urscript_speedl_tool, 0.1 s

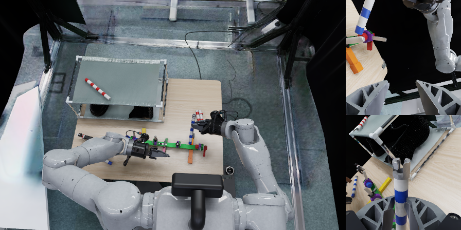R 104 1145 425, -79 51 34, 60 54 58, 16. L -28 1154 275, 97 17 -18, 9 -92 -39, 35. Camera 1304, 0 92 38, 100 0 0

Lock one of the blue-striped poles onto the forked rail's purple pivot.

speedl(in_tool([-0.094, -0.050, -0.058, 0.20, 0.59, 0.99]), a=5) # right
rq_move(252) # right
speedl(in_tool([0.000, 0.000, 0.000, 0.00, 0.00, 0.00]), a=5) # left
rq_move(140) # left
